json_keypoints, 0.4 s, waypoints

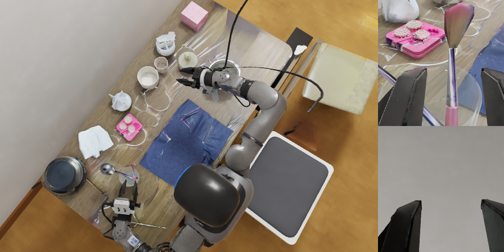R 324 -291 229, 88 25 -41, -27 96 1, 32. L 268 110 107, 47 -87 -12, -88 -47 -1, 30. Camera 56 49 1202, 14 -20 -97, -82 -57 0
{"right": {"points": [219.1, -320.3, 278.3, 331.2, -315.7, 228.3, 317.3, -265.7, 228.8]}, "left": {"points": [211.7, 215.2, 121.3, 246.4, 98.6, 107.0, 290.1, 122.1, 107.3]}}

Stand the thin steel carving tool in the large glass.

{"right": {"points": [219.1, -320.3, 278.5, 331.1, -315.5, 228.5, 317.3, -265.8, 229.0]}, "left": {"points": [213.4, 248.7, 171.5, 215.7, 138.2, 118.4, 263.9, 144.9, 130.1]}}
